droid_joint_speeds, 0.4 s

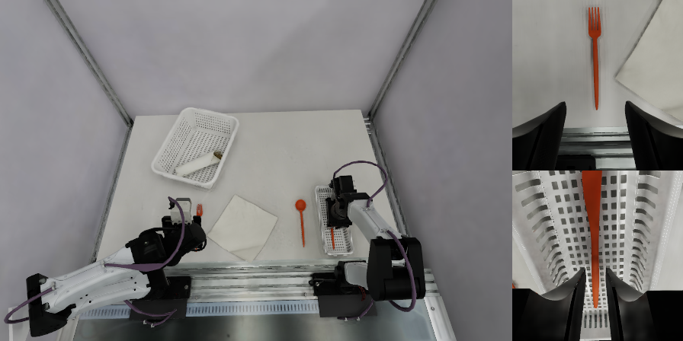R joints 1 75 36 -38 1 5, 200 -302 27, 23 -2 -97, -7 -100 0, 19. L joints -63 46 39 -58 -40 -53, 152 200 132, 71 0 -70, -1 -100 -1, 60. Camera -120 -27 983, 51 0 -86, -2 -100 -2

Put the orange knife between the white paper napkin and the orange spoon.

[0.00, 0.00, -0.01, 0.00, 0.00, 0.00, 0.77, 0.00, 0.00, 0.00, 0.00, 0.00, 0.00, 0.29]
